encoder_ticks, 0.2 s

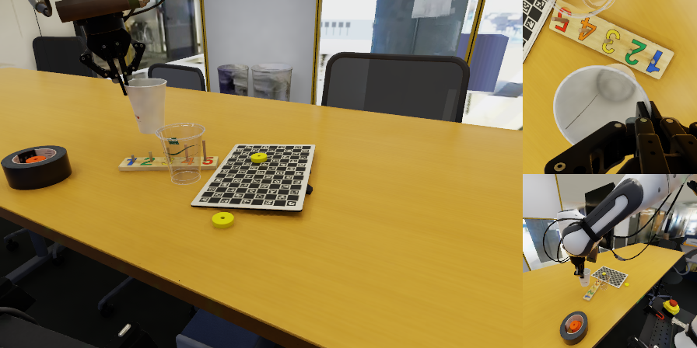R joints 12 11 8 -116 -14 130 -17, 577 172 168, 10 -12 -99, -70 70 -16, 6. Camera -6 -369 332, 83 34 -44, 37 -93 -1
2184,2172,2137,729,1891,3528,1856,6

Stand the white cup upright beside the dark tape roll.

2195,2018,2152,545,1926,3560,1862,0
